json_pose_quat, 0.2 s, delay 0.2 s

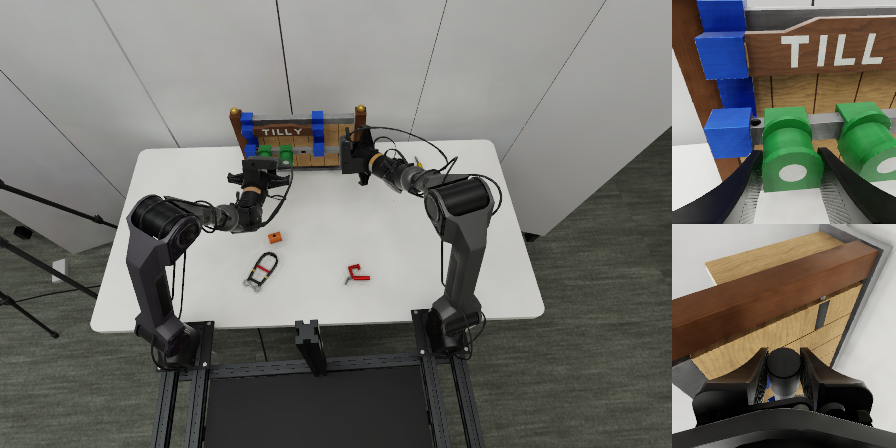R 490 -122 148, 78 44 -45, -52 3 -86, 26. L 456 119 148, 96 -12 -25, -12 -99 1, 37. Camera -171 -48 936, 47 -2 -88, -5 -100 0
{"right": {"position": [0.490, -0.122, 0.148], "rotation": [0.485, -0.669, 0.528, -0.197], "gripper": 0.026}, "left": {"position": [0.456, 0.119, 0.148], "rotation": [0.041, 0.790, -0.045, 0.610], "gripper": 0.037}}

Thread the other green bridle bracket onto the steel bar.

{"right": {"position": [0.486, -0.106, 0.147], "rotation": [0.489, -0.676, 0.518, -0.188], "gripper": 0.023}, "left": {"position": [0.455, 0.117, 0.145], "rotation": [0.041, 0.792, -0.047, 0.607], "gripper": 0.035}}
